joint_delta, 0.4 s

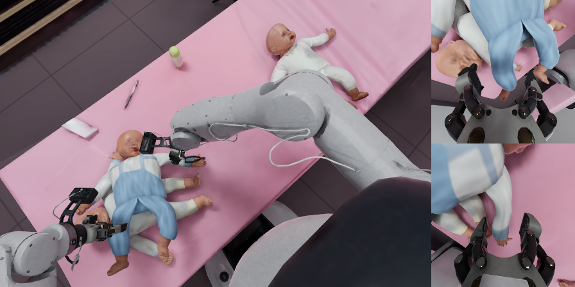R joints 20 -98 -62 -67 55 -5 26, 468 41 91, 11 32 -94, 71 -69 -16, 72. L joints 23 -23 -22 -93 -4 -17 -79, 382 321 188, -7 -29 -95, -61 -75 27, 94. Camera 239 29 924, 20 -15 -97, -62 -79 0

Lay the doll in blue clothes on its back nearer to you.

R447490522544465536510499 L513495540512519488557499
